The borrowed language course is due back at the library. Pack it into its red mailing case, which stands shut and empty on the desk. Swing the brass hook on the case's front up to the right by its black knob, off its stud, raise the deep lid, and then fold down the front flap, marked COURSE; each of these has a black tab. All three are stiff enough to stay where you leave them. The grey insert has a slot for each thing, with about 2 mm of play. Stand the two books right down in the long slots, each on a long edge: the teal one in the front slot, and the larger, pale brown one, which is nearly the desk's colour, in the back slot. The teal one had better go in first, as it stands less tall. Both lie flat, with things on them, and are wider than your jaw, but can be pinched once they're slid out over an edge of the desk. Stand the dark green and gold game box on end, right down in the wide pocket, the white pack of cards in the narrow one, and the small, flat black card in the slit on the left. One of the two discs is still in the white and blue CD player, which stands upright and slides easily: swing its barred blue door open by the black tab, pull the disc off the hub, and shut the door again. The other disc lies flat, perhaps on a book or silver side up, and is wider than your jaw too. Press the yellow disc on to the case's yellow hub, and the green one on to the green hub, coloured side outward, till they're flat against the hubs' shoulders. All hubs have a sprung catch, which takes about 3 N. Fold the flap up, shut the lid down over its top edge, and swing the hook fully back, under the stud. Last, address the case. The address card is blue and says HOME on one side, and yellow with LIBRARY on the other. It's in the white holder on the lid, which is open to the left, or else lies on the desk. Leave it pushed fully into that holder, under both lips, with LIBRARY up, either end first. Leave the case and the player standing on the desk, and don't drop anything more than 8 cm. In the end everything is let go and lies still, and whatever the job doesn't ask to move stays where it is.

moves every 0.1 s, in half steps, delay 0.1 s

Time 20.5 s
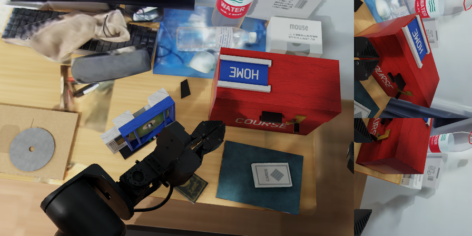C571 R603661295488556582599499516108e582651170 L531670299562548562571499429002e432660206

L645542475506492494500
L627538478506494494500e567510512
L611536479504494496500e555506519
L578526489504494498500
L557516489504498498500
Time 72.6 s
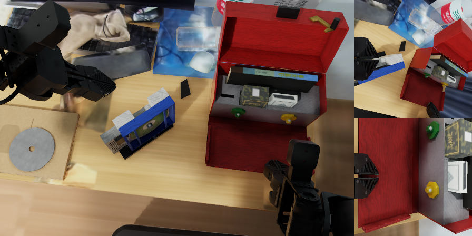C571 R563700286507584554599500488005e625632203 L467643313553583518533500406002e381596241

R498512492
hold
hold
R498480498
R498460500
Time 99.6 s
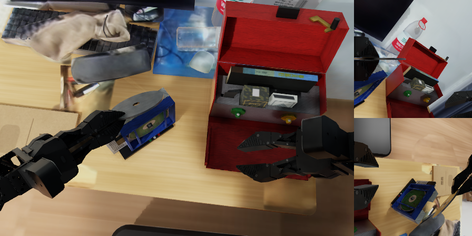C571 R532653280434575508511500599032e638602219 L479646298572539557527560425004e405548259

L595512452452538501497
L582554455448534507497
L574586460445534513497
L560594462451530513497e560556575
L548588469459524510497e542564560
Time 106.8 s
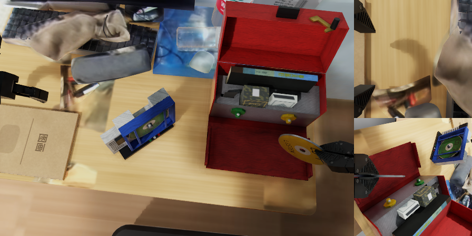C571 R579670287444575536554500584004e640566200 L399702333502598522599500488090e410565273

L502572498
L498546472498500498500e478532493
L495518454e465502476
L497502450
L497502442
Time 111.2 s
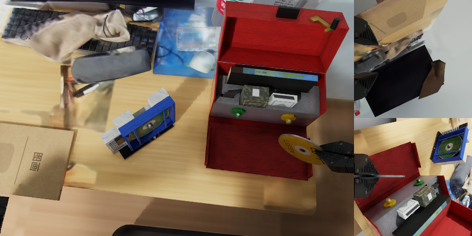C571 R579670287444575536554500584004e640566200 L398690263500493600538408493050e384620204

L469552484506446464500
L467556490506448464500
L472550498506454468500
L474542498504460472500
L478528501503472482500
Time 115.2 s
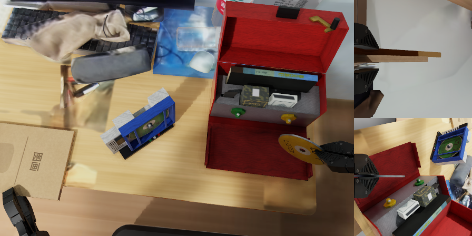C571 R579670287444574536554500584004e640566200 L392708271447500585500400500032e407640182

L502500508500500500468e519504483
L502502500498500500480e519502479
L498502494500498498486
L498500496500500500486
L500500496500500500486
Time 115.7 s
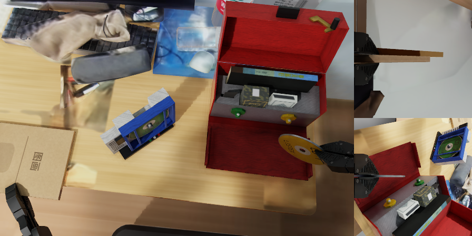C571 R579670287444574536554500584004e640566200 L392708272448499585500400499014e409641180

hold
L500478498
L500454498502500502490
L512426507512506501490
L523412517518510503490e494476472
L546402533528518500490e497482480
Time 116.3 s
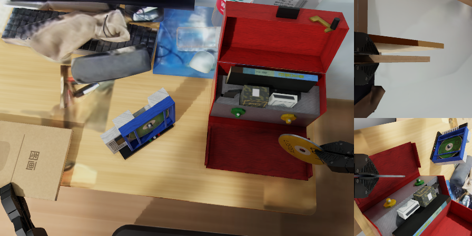C571 R579670287444574536554500584004e640566200 L395696273451495587502400495014e406637178

L562402540536526496490
L577394550542534500490
L585398549540536500490
L593402551538538502490
L597404550537542508490e484508535
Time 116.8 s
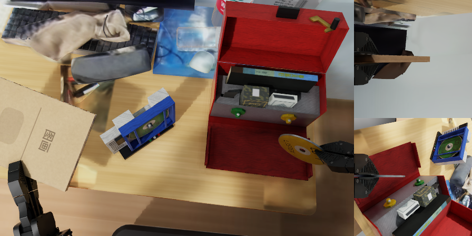C571 R579670287444574536554500584004e640566200 L414671285478466591495407464014e401635182

L605414548535546514490e484510541
L605426546531546518490
L611430548531548522490
L615434545529550524490
L617438543530548528490
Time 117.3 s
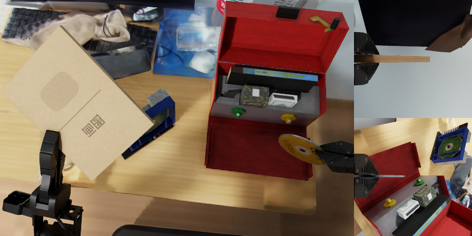C571 R579670287444574536554500584004e640566200 L443652297525442577490419443014e396636196

L617440541530548530490e492510573
L617442543530548532490e496508574
L613442543530544534490
L615440545530542538490
L617442543530544540490
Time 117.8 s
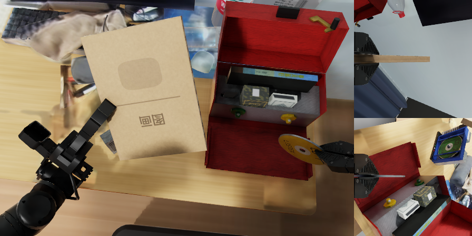C571 R579670287444574536554500584004e640566200 L475640307572444541486431429014e395637218

L613442543532542540490
L611444546535538542490e532500608
L611444546535536544490e543494614
L609440550535532544490
L609440548535530546490
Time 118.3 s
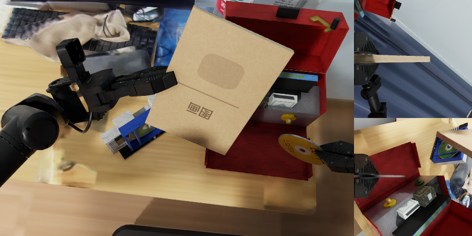C571 R579670287444574536554500584004e640566200 L505631318597477498486446417014e403633247

L611442542533530548490
L611444540535526548490
L610444538535524550490e599416622
L606450534535522552490
L604448532537518550490
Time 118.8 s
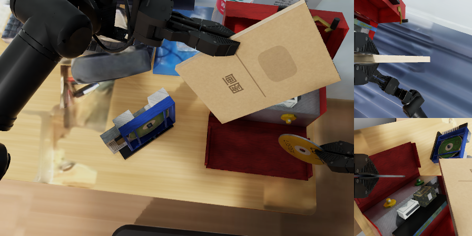C571 R579670287444574536554500584004e640566200 L533623328593530477488465407014e424615276

L598462532539514552490
L594472533539512552490
L582482529539508546490
L572488528536506540490
L547512521524502529490
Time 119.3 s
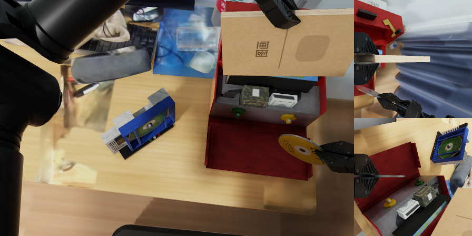C571 R579670287444574536554500584004e640566200 L556619337567573488489494401014e451590289

L531532516515502517490
L511544515508500508490
L504540506
L502522500
L502506498
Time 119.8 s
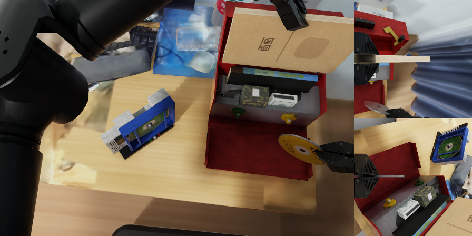C571 R579670287444574536554500584004e640566200 L559627339561579493489500401014e460587289

L502496498
L502496498
L504498498
L504498498
L504496498
L504496498
L504496498
L504496498
L504496498
L502496498
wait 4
L500506502
L500514504498500502490
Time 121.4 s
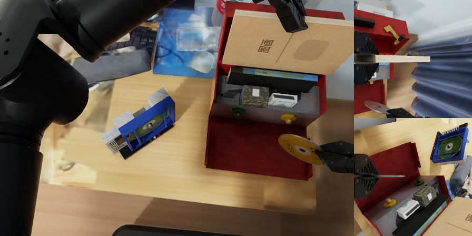C571 R579670287444574536554500584004e640566200 L560627339562578493488500401014e460588289

L500522502
L498524502
L498526502
L498522502
L498522502
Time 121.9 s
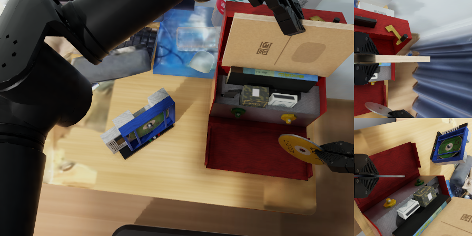C571 R579670287444574536554500584004e640566200 L560631340561579492488499401014e460589289

L498522502
L498526502
L498526502
L498526502
L498526502e502500500
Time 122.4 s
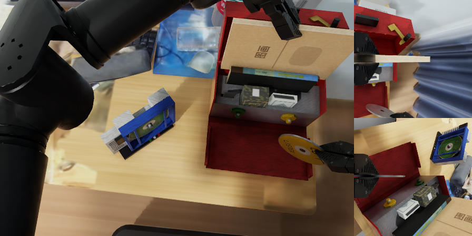C571 R579670287444574536554500584004e640566200 L560636340561579492488499401014e460591289

L498526502e502500500
L496524504
L498522504
L498526502
L500526500
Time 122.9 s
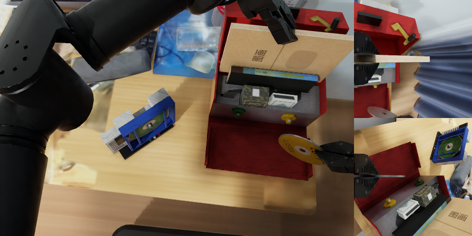C571 R579670287444574536554500584004e640566200 L560641341561579492488499401014e460593289

L500526500
L498526500
L498518500
L498510500
L498504500
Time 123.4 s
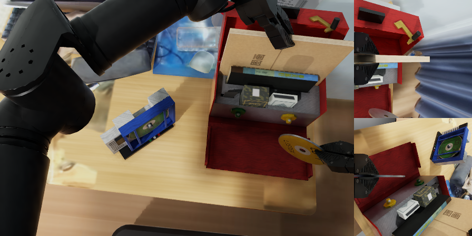C571 R579670287444574536554500584004e640566200 L560644341561579492488499401014e460595288

L498504500
L498504500
L500504500
L500504500
L500504500
L498504500
L498504500
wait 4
L500522500500500502490
L498542498
L498558498
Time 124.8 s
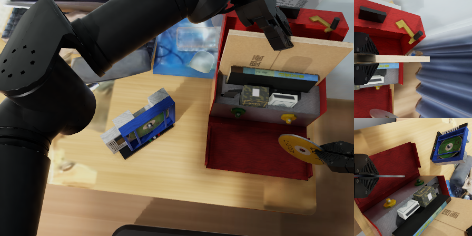C571 R579670287444574536554500584004e640566200 L559649341560579492488499401014e460597288

L498560498
L498562498
L500562498
L502550498
L502538498
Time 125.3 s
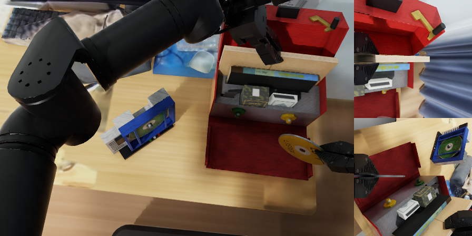C571 R579670287444574536554500584004e640566200 L559663341560579492488499401014e461603287

L502526498
L502520498
L502510498
L500508498
L500506498
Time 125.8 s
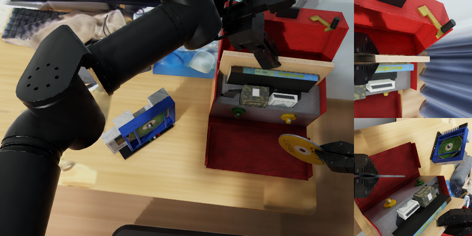C571 R579670287444574536554500584004e640566200 L559666341561579492488499401014e462605286

L500506498
L500506498
L500506498
L500506498
L500506498
L500506498500498502514
L500506498500498502505
L500504498
L498504498
L498504498
L498504498
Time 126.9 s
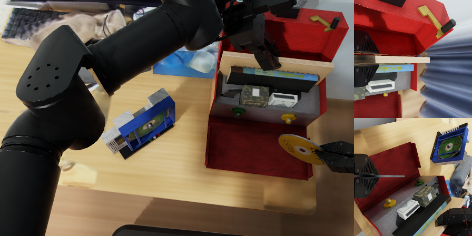C571 R579670287444574536554500584004e640566200 L560667341560579493489500401019e461604287

L498480498
L498456500
L494432496500502498500
L485426491
L452442473500504496505
L427456452500508494505
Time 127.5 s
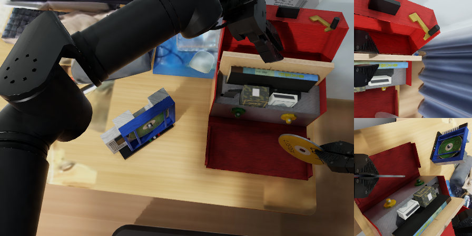C571 R579670287444574536554500584004e640566200 L555653338561579491487499401020e451601287

L395478448502504492510
L386484443501502490508
R499502510500490494497 L375496445499496490512e357542446
R499506520499480490497 L377500449501494488508e364544430
R498504542499468484497 L375508449499490486512
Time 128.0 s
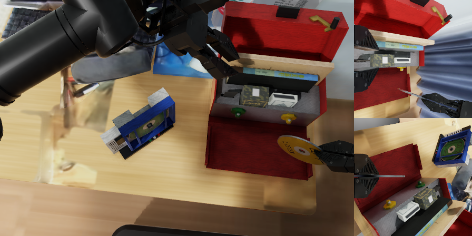C571 R579671289444577531547499588004e641573203 L524649326568573493489501401035e416605277

R497504554497458476497 L375510453499486488508
R490494563499464476497 L375514453501482490512
R484488561499474480497 L375514453501480490509
R479486555495478482497 L373518449499478490511e404466367
R475486554493482480497 L375520449499474490508e418440367
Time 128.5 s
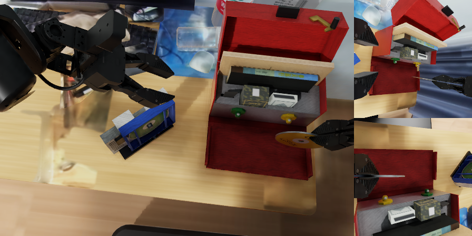C571 R579673299457590508517499599004e639600212 L490652315576565507508503400050e387601249

R481510549497488486497 L378526443500472492506
R486532543500494494497 L376534441498470494500
R500544526 L384554433496466494500
R499538518 L390568428496462494500
R503520510 L407580423494464496500
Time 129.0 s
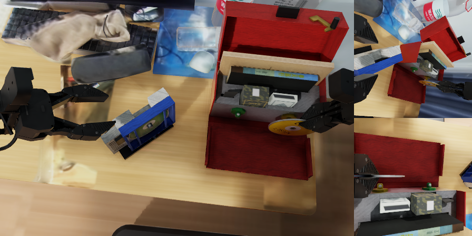C571 R577680308464593504511500599004e633613224 L460659302575557533538503407056e376580223

R500506504 L420588427494464498500e505466484
L448578441494472496500e502492502
L465574454492478498500
L497550486496488500500
L518536503
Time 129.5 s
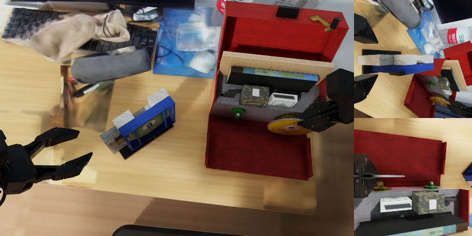C571 R577681308464593504512500599004e632614224 L448677291566558547558500419056e376575219

L515514511
L502504506
L498502502
hold
hold
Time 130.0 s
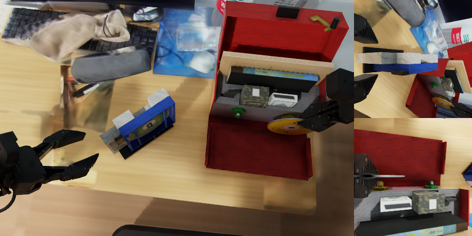C571 R577681308464593504512500599004e632614225 L450679292567558547558500418056e376578221

R498504502
R496506506
R494508506
R492508506
R496504508
R501500512
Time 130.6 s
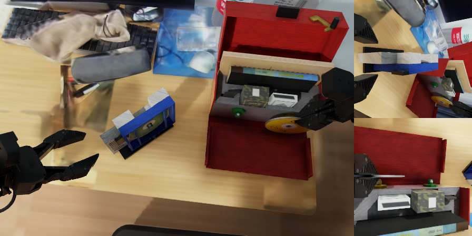C571 R576683310464593504512500599004e631616226 L450679292567558547558500418056e376579221

R503498512
R501498510
R501498510
R501498512
R501498514
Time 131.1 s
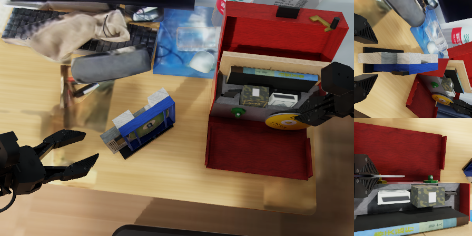C571 R576683313464593504512501599004e630616228 L450679292567558547558500418056e376579221

R501498516
R501496514
R500496506
R500496506
R500496506
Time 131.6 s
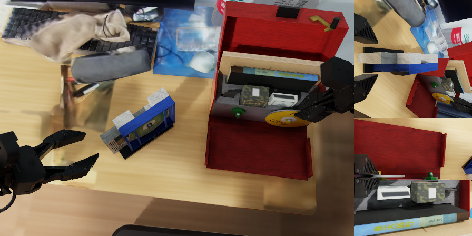C571 R576683314464593503511501599004e629617230 L450679292567558547558500418056e376579221

R500496506
R500496506
R500496506
R500496506
R500496506
R500500502
R498504500
R500504500502500500514
R500502502502500500506
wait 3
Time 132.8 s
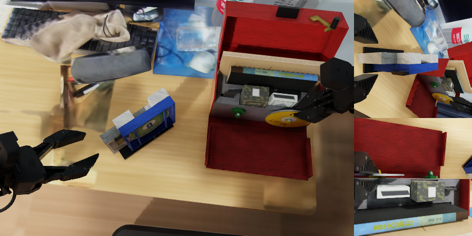C571 R576683315464593504511500599009e629616229 L450679292567558547558500418056e376580221

hold
R508478498 L511512509
R518456497 L523524521
R504442498502498500500 L531528524500498498493
R486442493502494500500 L531526524502498498493
R435448484504482504505 L527524520500500500488
R399456480506476506505 L523520519500500500491
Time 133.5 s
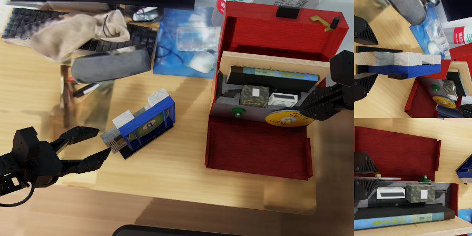C571 R573671312463593503506499600010e629614231 L457686298566558548558500419048e376588224

R370468474506472508508 L513508511500500500482
R364474476508470508506 L504502502500500500486
R360480478508470508508e451538545 L500498500500500500484
R360482478508472508506e443540547 L500498500500500500491
R356486476511474509508 L500498500500500500471
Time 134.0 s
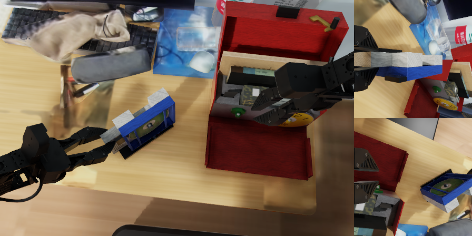C571 R538665307457590500481491598020e620620241 L459687299566558548559500419026e376591226

R358486476510474507506 L500498500500500500474
R360488474510474507507 L500500500500500500475
R360486474510474507505 L500500500500500500475
R360490472510476507500 L500498500
R360490474512476507500
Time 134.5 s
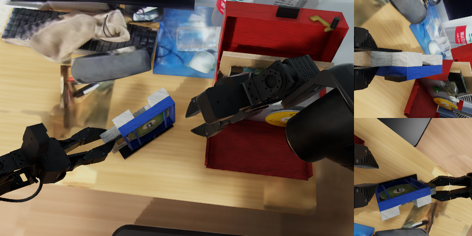C571 R502662301451587498461479589028e602626253 L459687299566558548559500419026e376591226

R364496472512478505500
R364500472512478503500
R378506473510482503500
R395510478510486503500
R427510484508490502500
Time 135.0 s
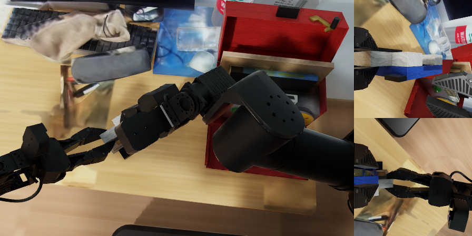C571 R470663294447585499448468579029e583628261 L459687299566558548559500419026e376591226

R449506487506492500500
R476502497
R492500498
hold
hold
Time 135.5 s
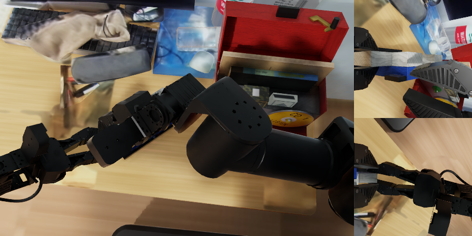C571 R463664293447585499445466576029e577629262 L459687299566558548559500419026e376591226

hold
R504518504498502500500
R510538503
R510550501
R504550500
R517536485504494496500
R532526472510486493500
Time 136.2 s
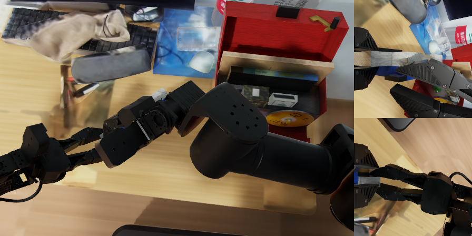C571 R465673293448585500444466576029e580630260 L459687299566558548559500419026e376591226

R544512461514478491500
R554508459515474489500e552474505
R558504465519472487500e554466507
R562504470519470485500
R565504476519468485500
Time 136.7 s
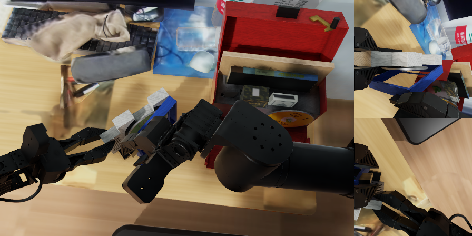C571 R478675284456590502425462554029e592625260 L459687299566558548559500419026e376591226

R567502482517468485500
R569502488515466483500
R570502492515466483500
R572500500515466485500
R572500504515464485500
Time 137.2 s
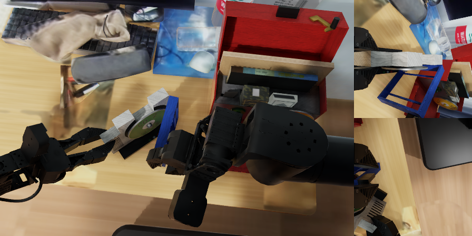C571 R495676280467595503408468521029e602616260 L459687299566558548559500419026e376591226

R573500512513464483500
R571500518511464483500
R568498524509464483500e512474503
R566498528509464483500e506476506
R547498521507472490500
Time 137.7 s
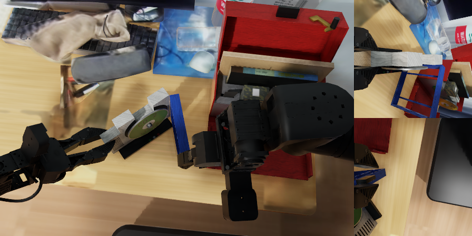C571 R512676283480598504403481484029e608608260 L459687299566558548559500419026e376591226

R537498514504478492500
R516480507502486496500
R500460506
R486454505500506500500
R478458507496516500500
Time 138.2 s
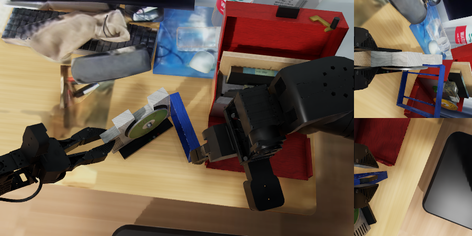C571 R516670285483599503404484476029e607604263 L459687299566558548559500419026e376591226

R469474516490534501500
R461486524486548499500
R455494527482554497500
R452496529480558499500
R452496529480560499500
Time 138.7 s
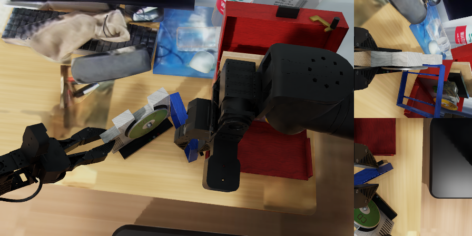C571 R506666291484599497403485522029e600604266 L459687299566558548559500419026e376591226

R453496527480560497500e453496523
R451496527480558499500e449490525
R454494531482558497500
R458498533484554497500
R456498535484550499500
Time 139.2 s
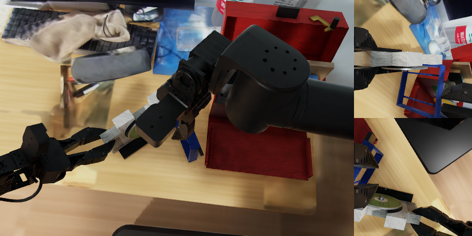C571 R494665300482598489429495571029e587604272 L459687299566558548559500419026e376591226

R458506539488534499500
R456508541494518500500
R466510536496508500495e457482511
R472508530498502500495e465478510
R489502521
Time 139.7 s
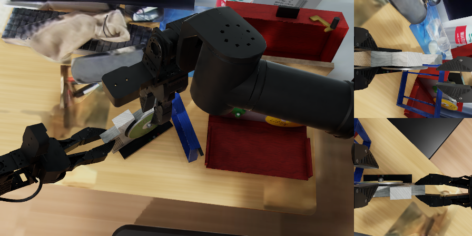C571 R485667309480597486443500582026e575604274 L459687299566558548559500419026e376591226

R496500504
hold
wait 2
R494518500500498500493
R488534501500498500493
R490544495498498500492
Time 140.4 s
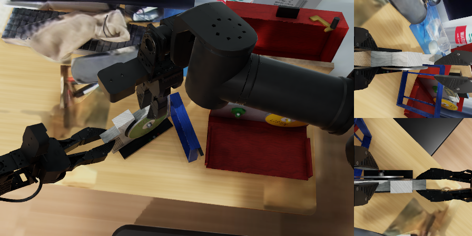C571 R483670310480597486442500581020e572604274 L459687299566558548559500419026e376591226

R492542492498498500495
R494538492500500500495
R492534492
R496520494500500500485
R498508498500500500486
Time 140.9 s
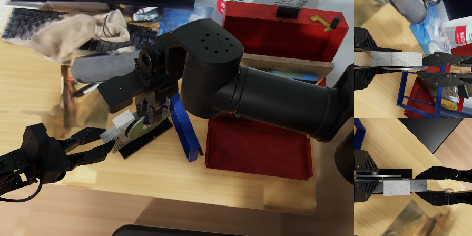C571 R482678309480597486441500581008e570607274 L459687299566558548559500419026e376591226

R500502500500500500492
hold
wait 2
R504500494
R507500488
R511502483
